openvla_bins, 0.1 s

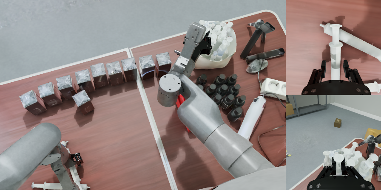R 194 -194 936, 49 -72 48, 87 44 -22, 10. L -230 232 961, 5 43 90, -91 39 -14, 38. Camera 1012, 0 -33 -94

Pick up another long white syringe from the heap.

128 128 129 128 128 128 0 128 128 128 128 128 128 128
